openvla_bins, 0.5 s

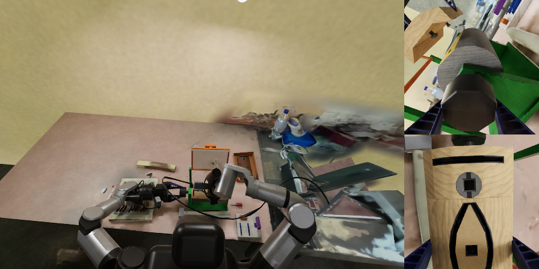R 39 289 957, -26 41 87, 4 -90 44, 84. L -112 323 1040, 100 2 0, -2 95 33, 54. Camera 1077, 3 -70 -71

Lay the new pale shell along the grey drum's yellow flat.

127 132 138 129 126 127 169 128 128 128 128 128 128 73
